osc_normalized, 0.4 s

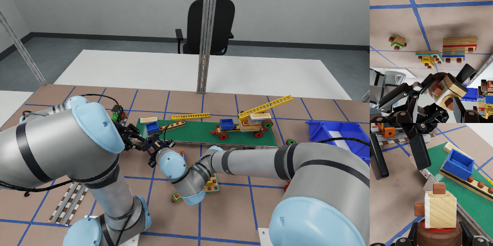R 379 195 162, 64 29 -71, 68 -65 34, 51. L 382 274 197, -18 -88 -45, 98 -15 -10, 48. Camera -110 57 897, 67 3 -74, 6 -100 1

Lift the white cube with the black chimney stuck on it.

[0.000, 0.000, 0.000, 0.000, 0.000, 0.000, 0.75, 0.096, -0.045, 0.054, 0.025, -0.517, -0.599, -0.09]
